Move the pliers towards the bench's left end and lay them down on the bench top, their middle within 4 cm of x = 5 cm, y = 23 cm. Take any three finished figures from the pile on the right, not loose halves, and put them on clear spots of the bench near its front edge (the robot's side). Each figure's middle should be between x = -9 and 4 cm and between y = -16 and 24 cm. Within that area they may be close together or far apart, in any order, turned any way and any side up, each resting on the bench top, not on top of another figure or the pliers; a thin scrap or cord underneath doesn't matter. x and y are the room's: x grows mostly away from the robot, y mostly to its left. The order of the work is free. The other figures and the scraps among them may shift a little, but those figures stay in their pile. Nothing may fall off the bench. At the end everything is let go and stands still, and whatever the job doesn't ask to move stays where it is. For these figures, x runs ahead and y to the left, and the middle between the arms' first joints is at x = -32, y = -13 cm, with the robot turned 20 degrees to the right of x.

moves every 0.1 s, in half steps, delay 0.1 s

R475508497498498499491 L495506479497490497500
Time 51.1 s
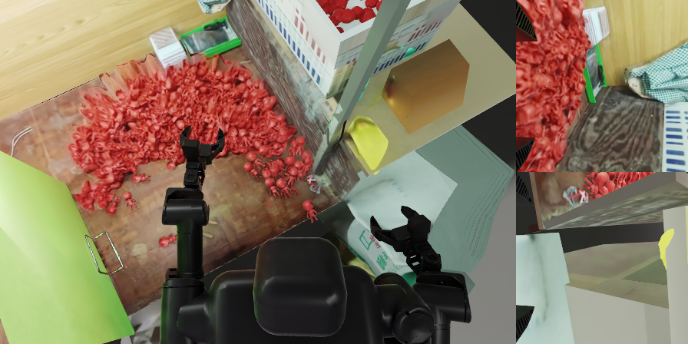C572 R593767310476558578595499530094e591729180 L450766384509525596600500490095e445765241

R448516495496496499491 L492514459496480494500
R412526490492492499476e539472498 L490524432493468491500e533504436
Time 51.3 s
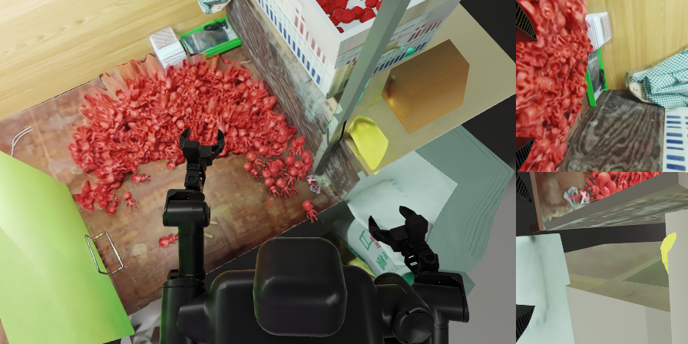C572 R590768310476559577595498530092e591729180 L449766381505526597600499495095e446765238

R389532488490490498480e557476509 L484530413490458488500e539500425
R373538486488486498468 L491534400489458485500
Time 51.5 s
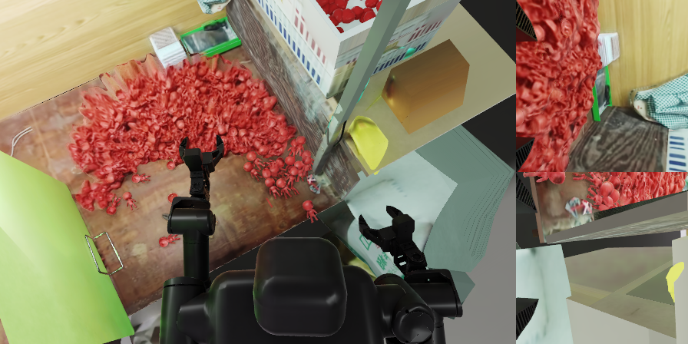C572 R579772309476562574594498533075e596727181 L446769372488529595599495514095e452765230

R369538491489486500477 L492536398487456482500
R369540508491486501479 L488536397487454482500e509488431
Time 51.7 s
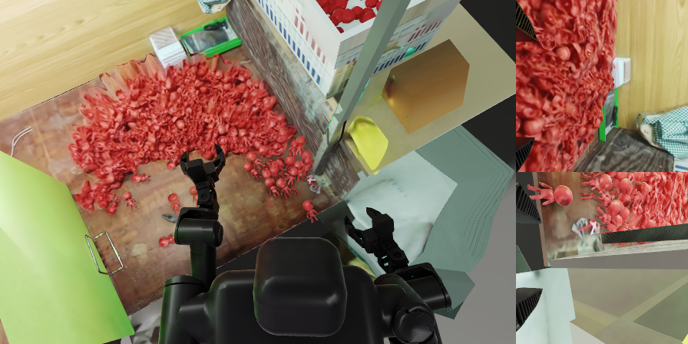C572 R570776307474565571593498536062e600729184 L445772364478533592596491526095e455765225

R373546520491486501488 L487532399489454485500e498486437
R389544533494488500494e498598611 L490534398488456487500
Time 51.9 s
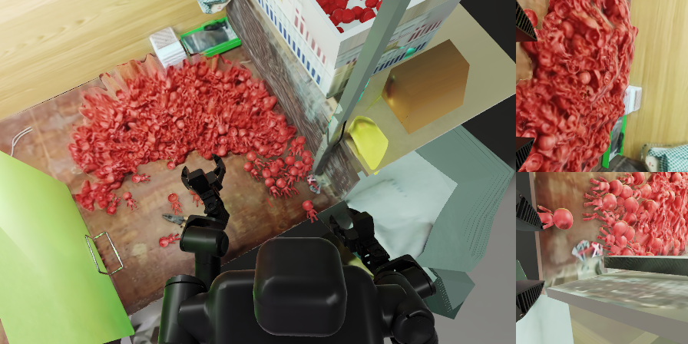C572 R558781308472568568592499539050e602736192 L442775353464538585589487544095e457764218

R405544541494488500500e483588611 L492534398489456485500
R432536538494490498500 L489534400489454483500e500486461
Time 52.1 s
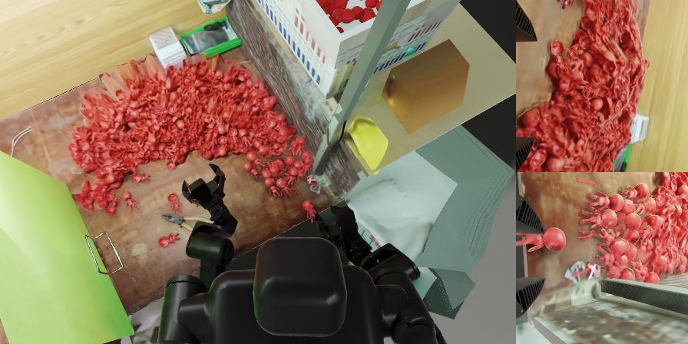C572 R545787312469571564590500544047e600748204 L440779340449545573577485563095e458762212

R451526533496494499500 L488534401489454485500e495488468
R474512518 L488536401488456487500
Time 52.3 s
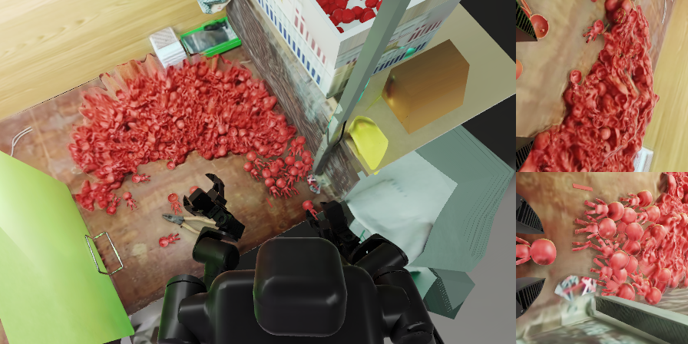C572 R540790316468572562589500546047e598752211 L438782330439550562563483576095e459761208

R491502507 L491538400489456485500
L491534407489458485500e496494483
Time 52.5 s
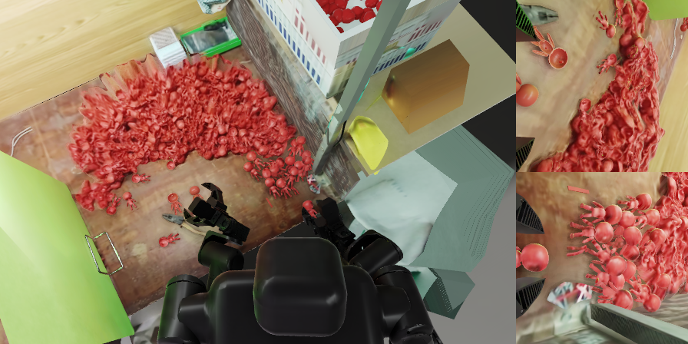C572 R539790316468572562589500546047e597754213 L437785322434554552553483583095e459760207

Re517496506 L493530418490462488500e494496489
Re519494507 L492522441493472491500
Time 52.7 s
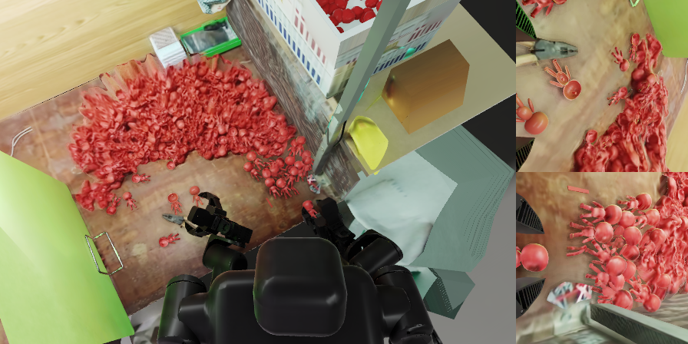C572 R539790316468572561589500546047e598754213 L435788313430560539538484591095e459759205

R507502505 L496518454494480493500
L497510473497490497500
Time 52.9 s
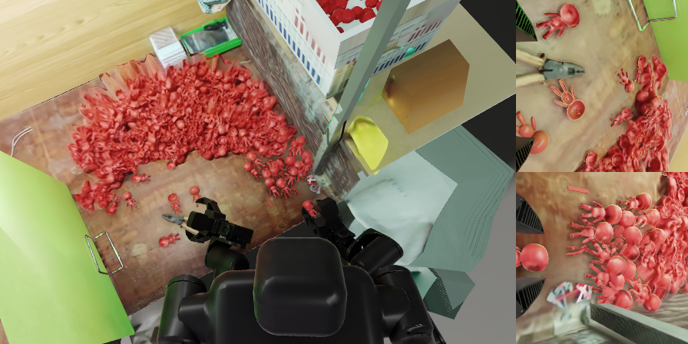C572 R539790317468572562589500546047e599754214 L435790307429563532529485595095e460759204

L501506492
hold
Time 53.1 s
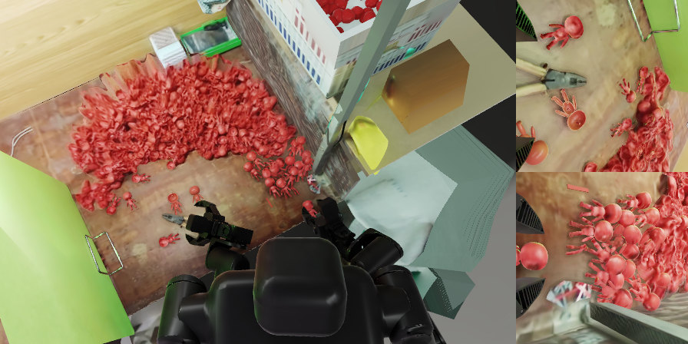C572 R539790317468572562589500546047e599753214 L434790305428563529526486595095e460759204

hold
hold
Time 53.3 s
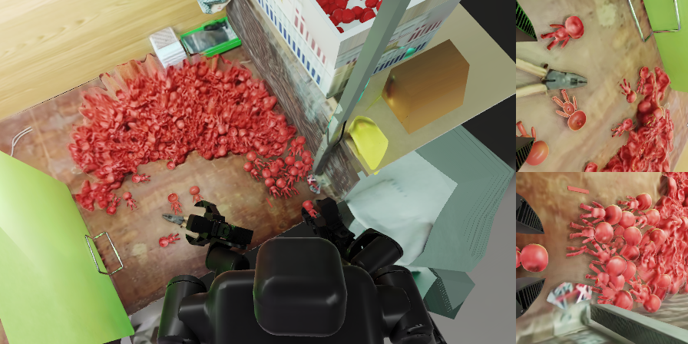C572 R539790316468572562589500546047e599753214 L435791305428563529526486595095e460759204

hold
hold
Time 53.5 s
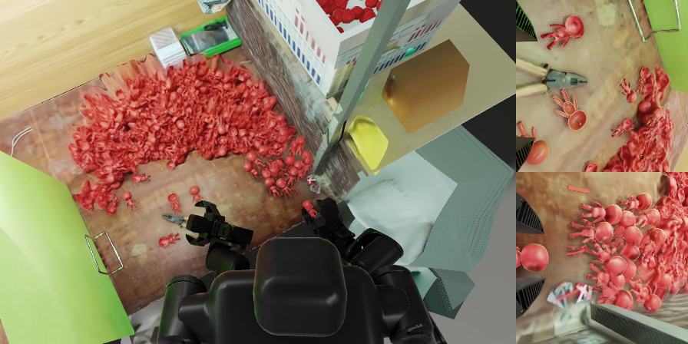C572 R539790316468572562589500546047e600753214 L435791305428563529526486595095e460759204

hold
R500516504 L493518497495500502472
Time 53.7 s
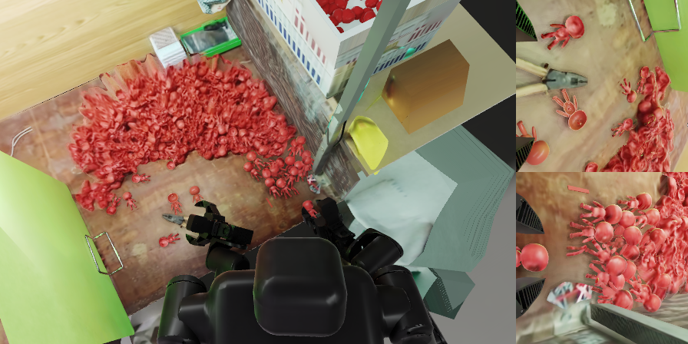C572 R539790316468572562589500546047e600753214 L435791305428563529526486595095e460759204

R498532510 L485534494489502502472
R495542509 L480540497486502503472
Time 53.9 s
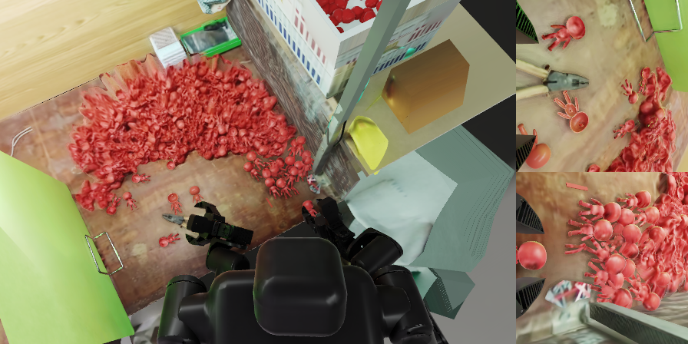C572 R539792318468572562589500546047e600753214 L434793305428564528527489596085e460759204

R492542510 L478536500488500504484e477508515
R492534510 L482530502490500505495e476508517
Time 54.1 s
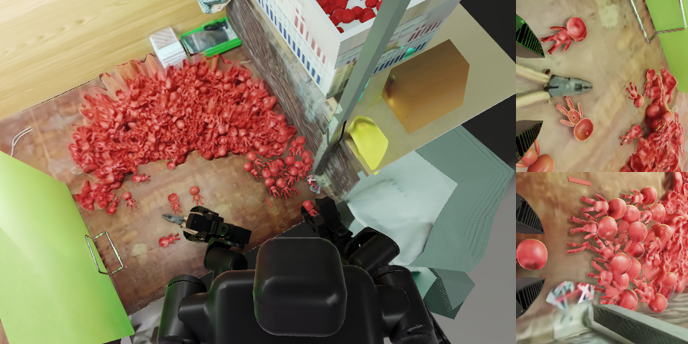C572 R539796319468572562589500546047e601753215 L432797304428565525528494596066e459759205

R493528508 L481524504492500503500
R493520506 L485518505495502502500
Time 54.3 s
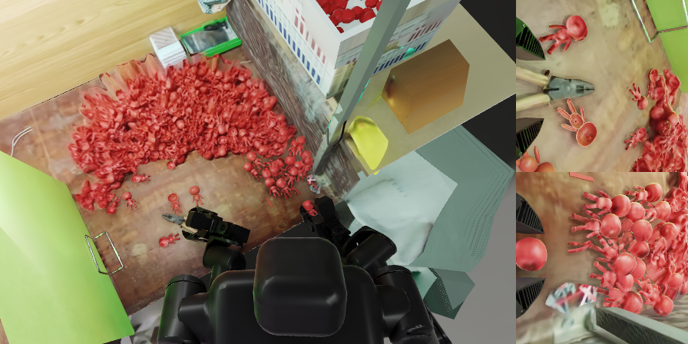C572 R538799320468572562589500546047e601753216 L431800304427565523528497596063e458760206

R494518504 L487512506495502502500
R496510500499500502460 L492506503497500501460
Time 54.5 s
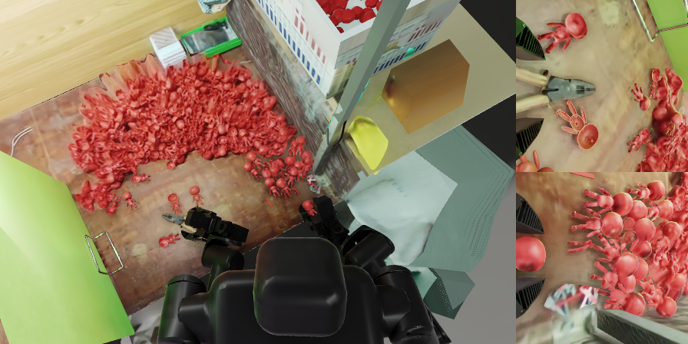C572 R538801321468572562589500546047e601754217 L430802305427565522528499596063e457760207

R498504499499500502460 L495500502499498502460
R499500497500500500463 L497498501500500500460
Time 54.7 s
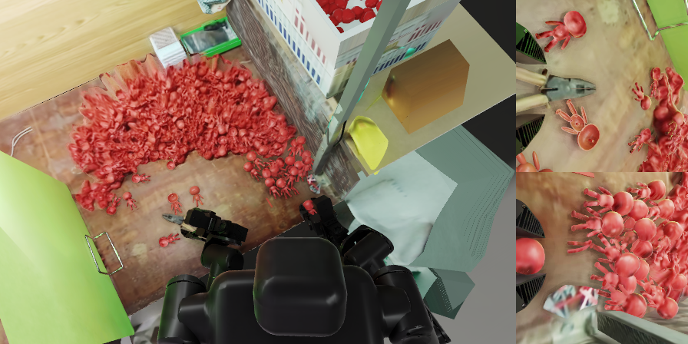C572 R538802321468572562589500546037e601754217 L429803305427564522528500596052e457760207

R499500497500500500464 L498498499500500500460
R499500497500500500464 L498498499500500500460
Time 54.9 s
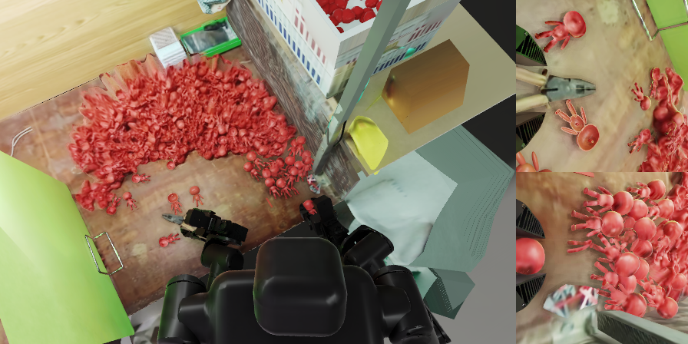C572 R538802321468572562589500546037e601754217 L429803305427564522528500596052e457760207

L498498499500500500460
R498478495 L499476502507500498490
